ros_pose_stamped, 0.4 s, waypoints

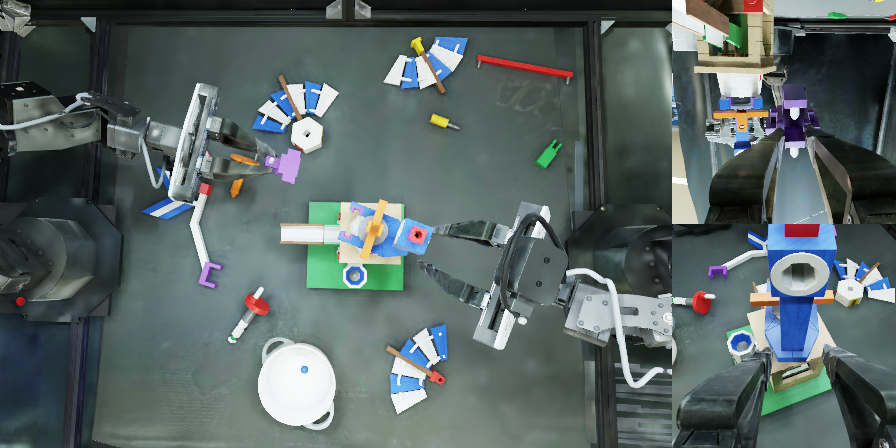R 19 -108 212, 30 81 -50, 94 -34 1, 33. L 133 98 166, -17 -95 -26, 98 -16 -6, 13. Camera 2 -4 694, 9 2 -100, 1 -100 -2
right_pose: {position: {x: 0.0188, y: -0.1076, z: 0.2125}, orientation: {x: -0.708, y: -0.498, z: -0.414, w: 0.283}}
right_gripper: {position: 0.0334}
left_pose: {position: {x: 0.1327, y: 0.0984, z: 0.1657}, orientation: {x: 0.594, y: 0.529, z: -0.478, w: 0.372}}
left_gripper: {position: 0.0133}

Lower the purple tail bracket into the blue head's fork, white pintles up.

right_pose: {position: {x: 0.0190, y: -0.1075, z: 0.2124}, orientation: {x: -0.708, y: -0.497, z: -0.414, w: 0.283}}
right_gripper: {position: 0.0341}
left_pose: {position: {x: 0.0943, y: 0.0474, z: 0.1926}, orientation: {x: 0.585, y: 0.457, z: -0.540, w: 0.397}}
left_gripper: {position: 0.0000}
